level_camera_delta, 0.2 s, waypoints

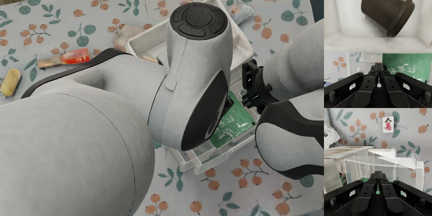R 173 718 337, -18 96 20, 48 26 -84, 2. L 76 722 275, 10 99 -5, 86 -6 50, 1. Camera 876, 0 91 41, 100 0 0

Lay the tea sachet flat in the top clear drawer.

R497502497500500501499 L503499503502500499499
